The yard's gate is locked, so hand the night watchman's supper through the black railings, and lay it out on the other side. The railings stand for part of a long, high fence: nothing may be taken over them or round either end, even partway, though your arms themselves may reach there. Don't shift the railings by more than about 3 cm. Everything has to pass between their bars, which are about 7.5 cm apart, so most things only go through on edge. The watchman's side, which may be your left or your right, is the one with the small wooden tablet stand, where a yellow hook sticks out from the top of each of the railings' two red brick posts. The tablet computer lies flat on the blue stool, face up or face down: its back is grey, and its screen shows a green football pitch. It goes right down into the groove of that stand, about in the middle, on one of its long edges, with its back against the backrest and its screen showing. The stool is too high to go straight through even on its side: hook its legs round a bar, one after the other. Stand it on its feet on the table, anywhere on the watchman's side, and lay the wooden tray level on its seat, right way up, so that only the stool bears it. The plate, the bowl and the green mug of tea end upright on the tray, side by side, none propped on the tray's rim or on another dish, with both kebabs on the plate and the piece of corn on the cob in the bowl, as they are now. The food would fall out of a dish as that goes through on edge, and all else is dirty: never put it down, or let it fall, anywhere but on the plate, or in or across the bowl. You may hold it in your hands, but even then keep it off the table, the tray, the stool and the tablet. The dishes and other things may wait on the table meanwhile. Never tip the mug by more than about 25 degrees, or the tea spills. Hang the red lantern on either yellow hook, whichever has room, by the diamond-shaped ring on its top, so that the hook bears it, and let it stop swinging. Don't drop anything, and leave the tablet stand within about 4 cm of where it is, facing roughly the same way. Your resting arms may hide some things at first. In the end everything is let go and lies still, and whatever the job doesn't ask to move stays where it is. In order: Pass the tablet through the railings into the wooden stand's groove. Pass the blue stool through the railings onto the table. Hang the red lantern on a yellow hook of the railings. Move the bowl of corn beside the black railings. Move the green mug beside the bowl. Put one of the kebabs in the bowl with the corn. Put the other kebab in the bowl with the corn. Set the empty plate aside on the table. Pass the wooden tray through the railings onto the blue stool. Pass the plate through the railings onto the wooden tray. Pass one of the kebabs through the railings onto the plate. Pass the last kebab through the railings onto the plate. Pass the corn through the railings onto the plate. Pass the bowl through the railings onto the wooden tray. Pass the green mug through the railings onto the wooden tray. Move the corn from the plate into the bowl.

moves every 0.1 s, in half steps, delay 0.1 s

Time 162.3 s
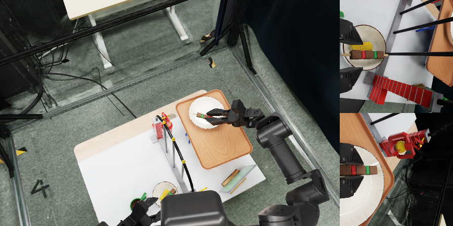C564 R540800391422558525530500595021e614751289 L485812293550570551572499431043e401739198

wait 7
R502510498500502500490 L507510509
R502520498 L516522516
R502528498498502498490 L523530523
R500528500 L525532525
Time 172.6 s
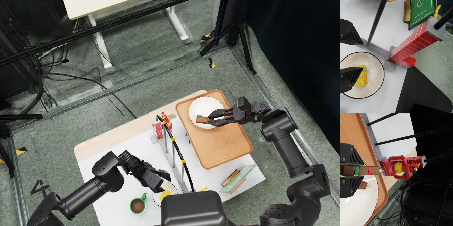C564 R542794386418556507508500600020e614747295 L491807313549587490437527427043e396748265

R517496559500518500490 L495520491511536511500
R515496552500516500490 L495520493513534510500
R514498550500514500490 L495520493513534510500
R512500544500512500490 L495518491511536511500
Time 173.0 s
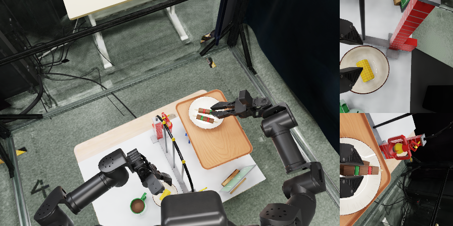C564 R546794397419557517520500598020e611747298 L490811311539591486419527448043e400750270

R511502542500510498490 L497516494511536511500
R507504535500510498490 L497516494511536509500
R506506531500508500490 L497514494511534509500
R505510523500506500490 L495514495513534512500
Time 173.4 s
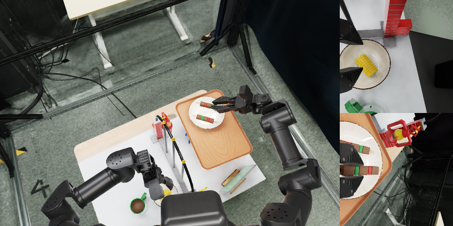C564 R548795404421557523528500596020e607746302 L490814308529595485407524474043e404751276

R504512519500506500490 L497512496513536510500
R502510512 L497512494511536509500
R501512506 L497512496511536511500
R500506502 L499512496513536512500e517484537
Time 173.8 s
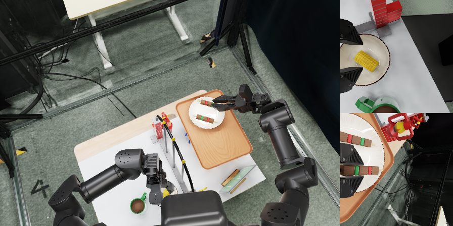C564 R549798407422557525531500595020e605746303 L489817307518597487402518501043e409751281

L499510496513536510500e513480536
L495508495513536510500
L499508496511536509500
L499510496511536509500
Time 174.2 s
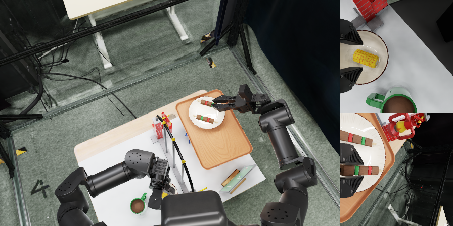C564 R549798408422557525531500595020e605746304 L489819305509599492404510528043e412749287

L498512498511536509500e522482533
L498512498509530509500e518480531
L498512502509524509500
L498512502505514505500
